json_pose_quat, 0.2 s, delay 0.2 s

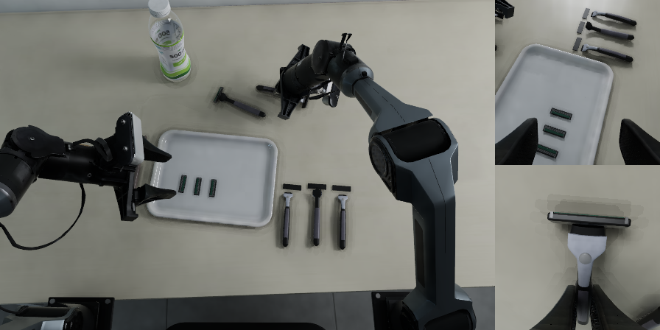R 491 -91 23, 25 35 -90, -94 31 -14, 12. L 239 128 179, 9 -74 -67, -99 -16 5, 63. Camera -6 -13 863, 36 0 -93, -2 -100 -1
{"right": {"position": [0.491, -0.091, 0.023], "rotation": [0.210, -0.583, 0.782, 0.068], "gripper": 0.012}, "left": {"position": [0.239, 0.128, 0.179], "rotation": [0.280, 0.702, -0.584, 0.297], "gripper": 0.063}}

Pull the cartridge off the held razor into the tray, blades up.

{"right": {"position": [0.458, -0.075, 0.066], "rotation": [0.225, -0.761, 0.608, 0.040], "gripper": 0.000}, "left": {"gripper": 0.064}}
